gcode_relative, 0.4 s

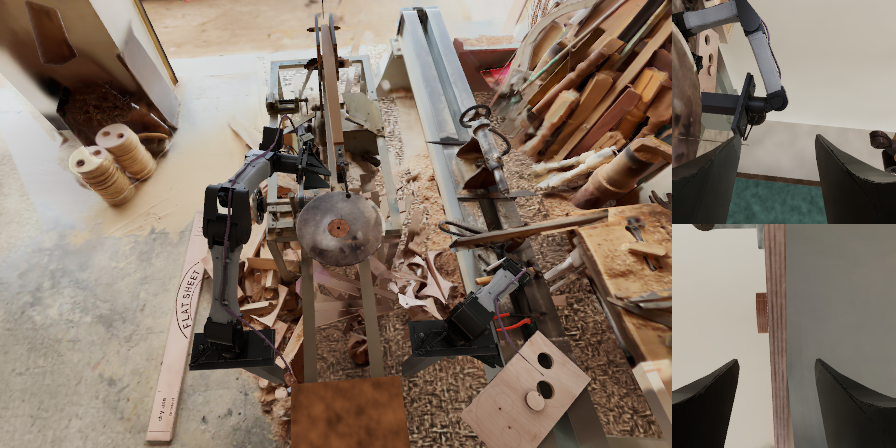R -54 -506 -207, -97 -22 -9, 8 4 -100, 56. L 432 25 232, -14 -98 -10, 1 -11 99, 56. Camera -182 10 1052, 49 -1 -87, -5 -100 -2

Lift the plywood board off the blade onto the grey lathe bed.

T1 G91 G1 X5.3 Y-0.9 Z42.3 A0.0 B-0.5 C-0.1 S56.0
T2 G91 G1 X0.0 Y0.0 Z0.0 A0.0 B0.0 C0.0 S55.6
